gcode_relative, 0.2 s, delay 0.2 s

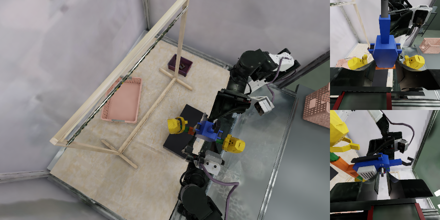R 128 15 496, -12 99 -9, 14 11 98, 23. L 125 83 454, 11 -99 -2, -99 -11 0, 62. Camera 206 209 1007, 14 -27 -95, -89 -46 0

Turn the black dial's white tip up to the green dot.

T1 G91 G1 X0.0 Y0.0 Z0.0 A0.0 B0.0 C0.0 S11.3
T2 G91 G1 X0.0 Y0.0 Z0.0 A0.0 B0.0 C0.0 S21.5
